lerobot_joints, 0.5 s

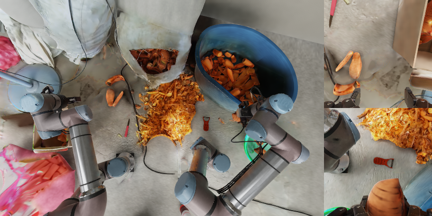R joints 47 -123 105 -72 -90 45, 268 -397 383, -1 0 -100, 100 4 -1, 57. L joints 106 -105 106 -107 -92 8, 399 572 353, 29 3 -96, -15 99 -1, 75. Camera 143 62 1234, 22 -2 -98, -3 -100 2
{"right_j1.pos": 47.0, "right_j2.pos": -122.5, "right_j3.pos": 104.8, "right_j4.pos": -71.6, "right_j5.pos": -89.6, "right_j6.pos": 45.1, "right_grip.pos": 65, "left_j1.pos": 106.3, "left_j2.pos": -105.2, "left_j3.pos": 105.7, "left_j4.pos": -106.6, "left_j5.pos": -92.5, "left_j6.pos": 7.5, "left_grip.pos": 85}

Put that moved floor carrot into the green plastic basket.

{"right_j1.pos": 10.6, "right_j2.pos": -117.0, "right_j3.pos": 103.5, "right_j4.pos": -75.9, "right_j5.pos": -89.6, "right_j6.pos": 47.6, "right_grip.pos": 18, "left_j1.pos": 106.3, "left_j2.pos": -105.2, "left_j3.pos": 105.7, "left_j4.pos": -106.6, "left_j5.pos": -92.5, "left_j6.pos": 7.5, "left_grip.pos": 85}
